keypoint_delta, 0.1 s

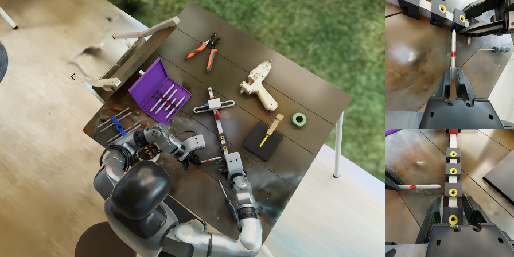R 121 1222 243, -19 70 69, 97 3 24, 33. L 12 1215 243, 63 75 -21, 21 -43 -88, 7. Camera 1237, -1 96 29, 100 1 0

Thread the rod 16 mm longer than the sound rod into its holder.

R500500500505500501496500499 L504501504495504499498498487
